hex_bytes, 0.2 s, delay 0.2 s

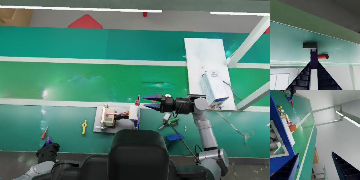R 67 962 363, -99 11 7, -9 -98 20, 69. L -513 1191 187, -34 71 62, -88 -1 -47, 14. Camera 1227, 1 91 41, 100 -1 0

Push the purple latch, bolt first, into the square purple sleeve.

80080080080080080053B81B6C974C90984D75CFFF
